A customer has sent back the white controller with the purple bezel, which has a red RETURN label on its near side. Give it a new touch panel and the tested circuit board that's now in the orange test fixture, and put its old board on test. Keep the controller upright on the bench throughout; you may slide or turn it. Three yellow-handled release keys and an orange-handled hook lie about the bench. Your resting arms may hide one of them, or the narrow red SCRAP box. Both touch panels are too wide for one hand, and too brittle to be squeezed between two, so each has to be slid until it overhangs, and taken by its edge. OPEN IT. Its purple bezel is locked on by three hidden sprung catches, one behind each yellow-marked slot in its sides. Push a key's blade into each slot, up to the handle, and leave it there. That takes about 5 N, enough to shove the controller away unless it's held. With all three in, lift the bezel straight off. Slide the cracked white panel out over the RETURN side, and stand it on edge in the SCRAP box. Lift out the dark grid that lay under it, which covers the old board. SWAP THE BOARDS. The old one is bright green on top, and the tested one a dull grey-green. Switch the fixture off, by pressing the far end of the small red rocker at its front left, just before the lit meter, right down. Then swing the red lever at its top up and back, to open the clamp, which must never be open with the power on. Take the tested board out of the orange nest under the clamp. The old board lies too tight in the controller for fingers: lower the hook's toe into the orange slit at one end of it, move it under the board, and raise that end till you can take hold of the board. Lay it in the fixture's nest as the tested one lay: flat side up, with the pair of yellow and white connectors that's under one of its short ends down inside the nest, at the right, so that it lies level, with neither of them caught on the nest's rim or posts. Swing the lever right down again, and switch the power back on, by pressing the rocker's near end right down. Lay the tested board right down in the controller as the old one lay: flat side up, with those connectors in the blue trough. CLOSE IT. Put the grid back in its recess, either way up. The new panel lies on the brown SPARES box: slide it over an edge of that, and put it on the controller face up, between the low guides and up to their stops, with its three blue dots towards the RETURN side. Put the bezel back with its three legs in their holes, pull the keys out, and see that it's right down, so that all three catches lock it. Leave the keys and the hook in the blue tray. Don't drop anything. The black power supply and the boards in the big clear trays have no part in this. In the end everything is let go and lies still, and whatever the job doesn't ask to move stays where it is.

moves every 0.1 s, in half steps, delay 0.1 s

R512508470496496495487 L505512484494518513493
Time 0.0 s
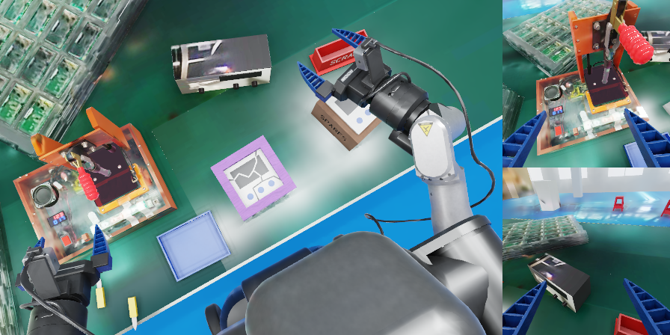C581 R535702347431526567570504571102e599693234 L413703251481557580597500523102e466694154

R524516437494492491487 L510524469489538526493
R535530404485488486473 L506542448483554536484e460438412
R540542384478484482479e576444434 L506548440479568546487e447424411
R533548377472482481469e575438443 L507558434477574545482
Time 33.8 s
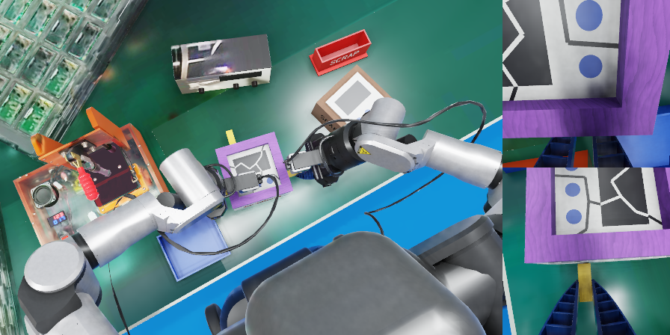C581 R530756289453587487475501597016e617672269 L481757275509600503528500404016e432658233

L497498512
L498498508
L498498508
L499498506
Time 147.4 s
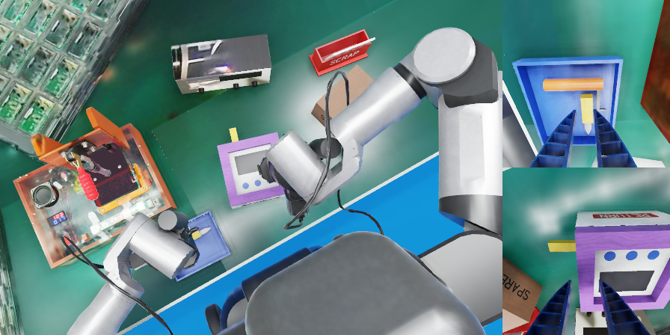C581 R517739293497599515403501474036e568638307 L461758248502600501465500594022e426680194

R374484592499496502500 L501448559505590519494
R376508588502508501500 L499454551505588519494
R407548565503510502500 L506456541507588519493
R434576546507512504500 L510458534508590517500
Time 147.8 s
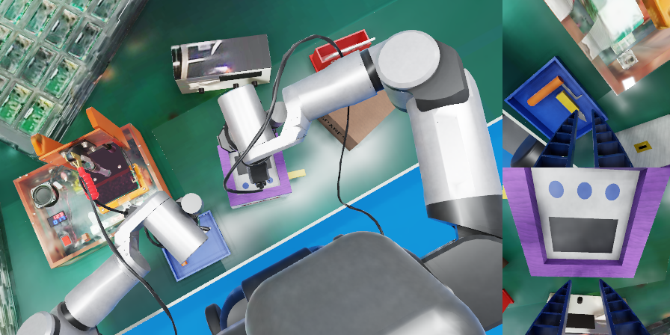C581 R492740311495599515403499474036e555639305 L462748259490599507532496595015e424673207

R480570518503506499500 L512464526511590516495
R499544502 L518466525514590516500
R503520499 L525470517517590515500
R501506498 L528472515519590514500
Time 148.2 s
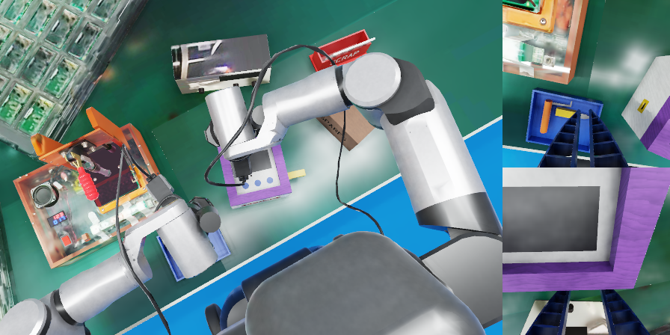C581 R489750313496599517403500477036e549646302 L466741264489596525585496553011e420666210

L535478507519588514500
L542480507522588514500
L551484505524586515495
L555486506526584516495
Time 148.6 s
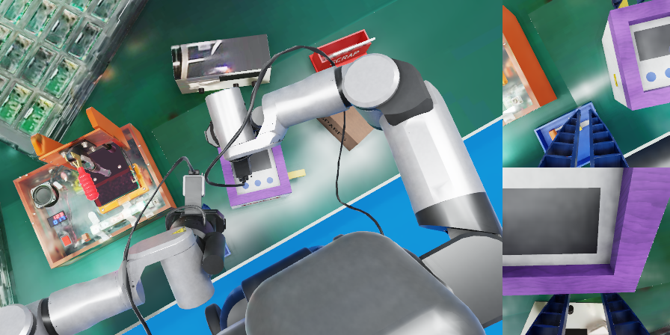C581 R489750313496599517403500477036e549646302 L474737266502590544599504489007e416660209

L565490505526584516494
L569494507527584517500
L574496510528582519500
L574500513530578520500
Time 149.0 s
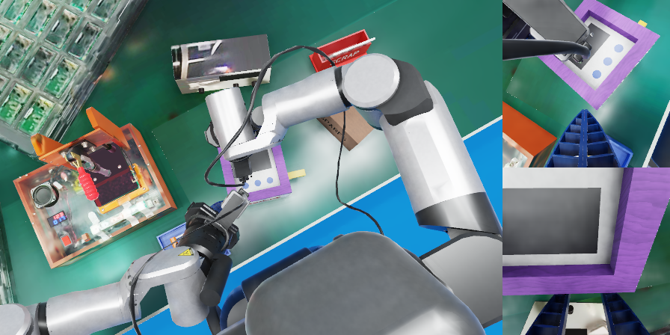C581 R489750313496599517403500477036e549646302 L489735268523581554572524435000e416657211

L583502518530578523500
L585504519531578526500
L587504523533576530500e538504561
L584508523534574533500e546502563
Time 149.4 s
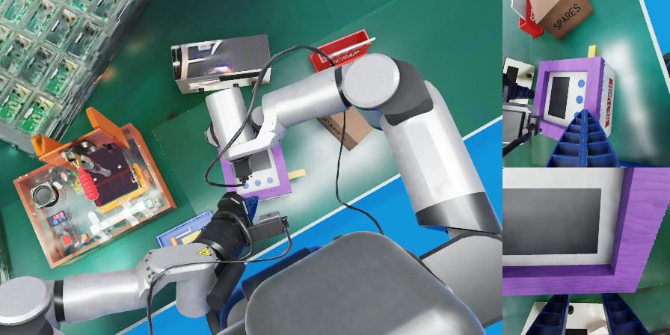C581 R489750313496599517403500477036e549646302 L507736272540574555518552416000e422656222

L579510520528566531500
L567510520525560532500
L538512511515534518500
L509516505504508505500e504526490
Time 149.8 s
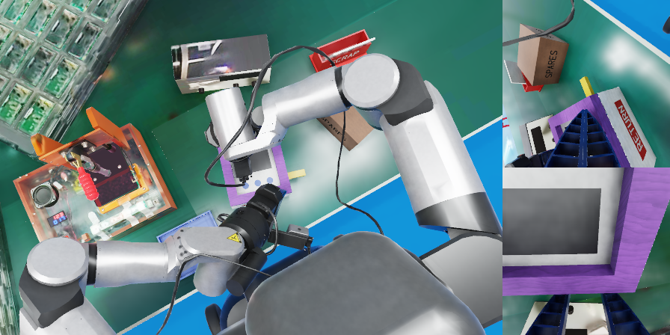C581 R489750313496599517403500477036e549646302 L521738276547573550475565428000e430656232

L498518499e491538473
L499516497
L498512499
L500510500
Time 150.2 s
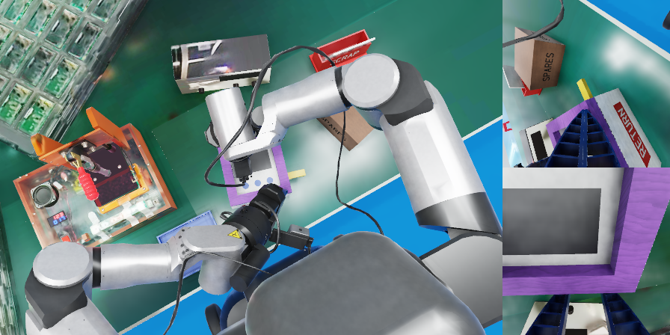C581 R489750313496599517403500477036e549646302 L521741276546573550475565428000e431660230

L501510498e496520484
L498512496e495524481
L496512495
L494512494
